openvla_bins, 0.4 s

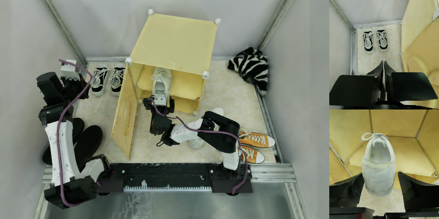R -17 -60 882, 8 -90 43, 100 6 -7, 85. L -330 -106 777, 15 -63 76, 99 12 -10, 0. Camera 945, -2 -49 -87

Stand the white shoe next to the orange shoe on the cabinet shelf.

128 117 132 129 129 128 215 128 128 128 128 128 128 0
